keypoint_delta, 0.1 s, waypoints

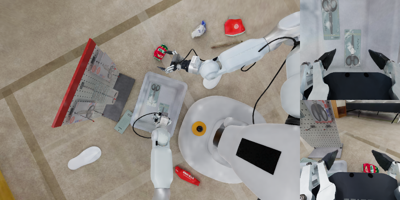R 66 872 282, -84 42 34, 38 1 93, 95. L 93 1093 -71, 9 94 33, 96 0 -28, 95. Camera 1184, 0 100 4, 100 0 0

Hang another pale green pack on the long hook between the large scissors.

R501499500498500496501500504 L500510505462500511538500489
